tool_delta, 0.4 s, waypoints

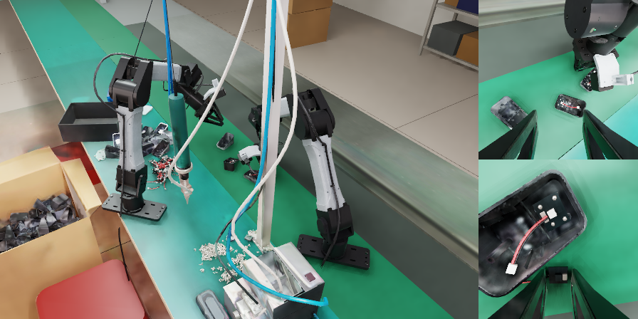R 98 867 1064, -1 100 0, -30 -1 95, 27. L -66 720 1164, 75 65 -12, 4 -23 -97, 48. Camera 882, 0 61 79, 100 0 0

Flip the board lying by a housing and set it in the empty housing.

R500500502500499500498 L500500500500499500501
